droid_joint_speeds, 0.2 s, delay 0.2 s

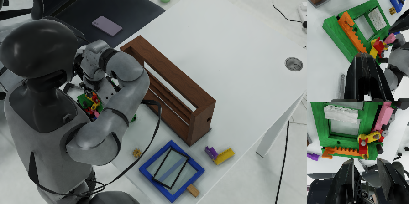R joints -105 0 83 19 -75 -65 13, 188 117 88, 2 22 -98, -100 8 -1, 32. L joints -29 76 -39 8 -54 30 -63, 216 172 58, 1 -78 -62, -70 -44 55, 0. Camera -168 -475 1054, 40 38 -84, 69 -72 0

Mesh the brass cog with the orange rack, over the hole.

[0.00, -0.02, -0.04, -0.04, 0.16, -0.03, 0.13, 0.57, 0.00, 0.00, 0.00, 0.00, 0.00, 0.00, 0.00, 1.00]
